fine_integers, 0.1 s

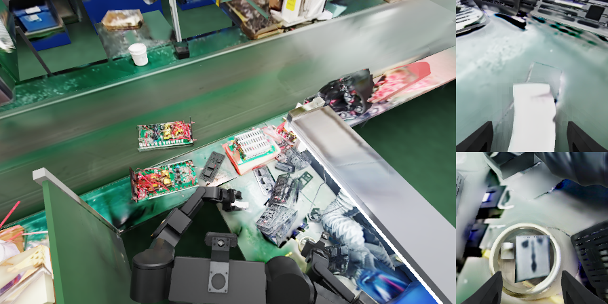R 188 -415 90, 53 -26 -81, -45 -89 -1, 47. L 403 -83 15, 0 -80 -60, -100 1 -1, 59. Camera -86 -9 1227, 56 0 -83, 5 -100 3
18763,-41467,9046,27876,-6708,9048,4703,40350,-8348,1543,16460,-16791,8412,5882

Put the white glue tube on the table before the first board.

18756,-41476,9048,27864,-6717,9065,4728,40367,-8342,1528,16471,-16794,8414,5593
